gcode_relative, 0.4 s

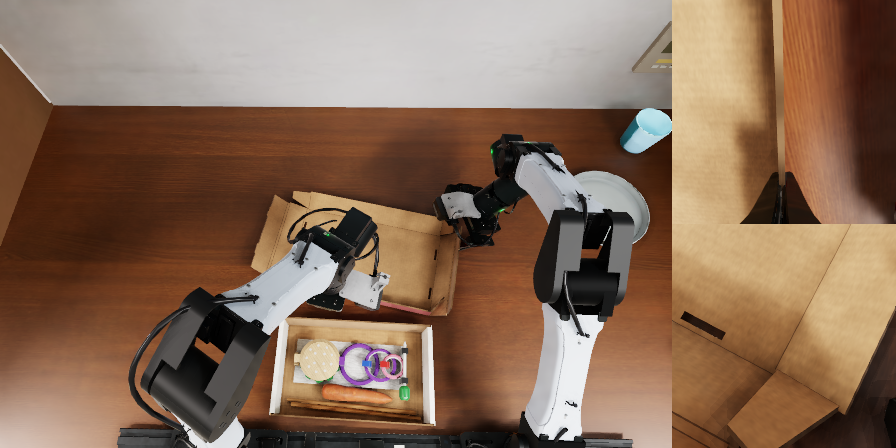R 431 -173 17, -12 51 -85, 97 25 1, 94. L 285 82 43, 9 3 -100, -97 21 -8, 3. Camera 42 55 868, 42 2 -91, 2 -100 -1

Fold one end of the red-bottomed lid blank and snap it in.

T1 G91 G1 X-29.0 Y10.8 Z10.6 A-0.9 B-0.2 C2.0 S93.6
T2 G91 G1 X0.0 Y0.0 Z0.0 A0.0 B0.0 C0.0 S0.0
